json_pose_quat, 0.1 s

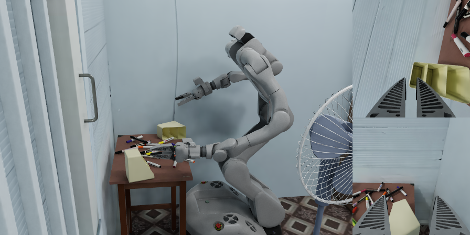R 329 -254 236, 92 1 -40, 1 -100 0, 119. L 519 307 149, 99 -12 -1, -3 -21 -98, 26. Camera 559 1782 870, -10 -93 -34, -99 11 0
{"right": {"position": [0.329, -0.254, 0.236], "rotation": [0.003, -0.837, -0.005, -0.547], "gripper": 0.119}, "left": {"position": [0.519, 0.307, 0.149], "rotation": [0.409, -0.525, 0.476, -0.574], "gripper": 0.026}}

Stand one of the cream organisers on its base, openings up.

{"left": {"position": [0.528, 0.307, 0.149], "rotation": [0.435, -0.490, 0.510, -0.557]}}
